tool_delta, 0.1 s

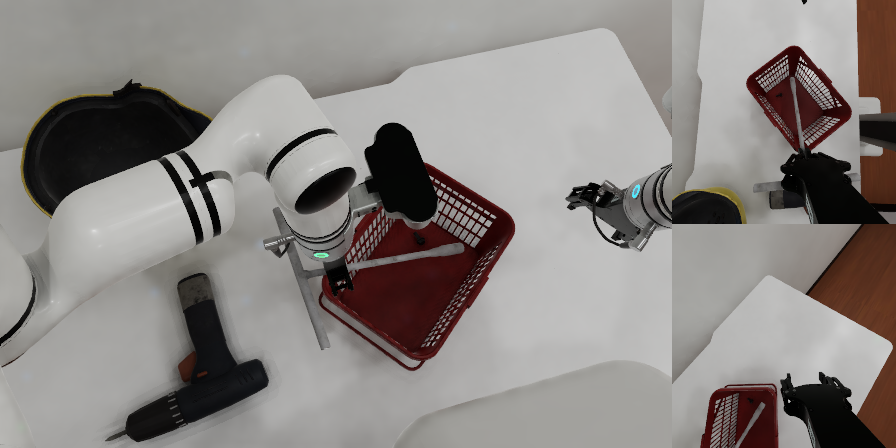R 330 649 270, 7 95 29, 80 12 -58, 61. L -2 657 207, 6 100 6, 32 4 -95, 9. Camera 821, 0 93 37, 100 0 0

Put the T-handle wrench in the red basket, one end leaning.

R500500500500500500501 L515505540499499501491
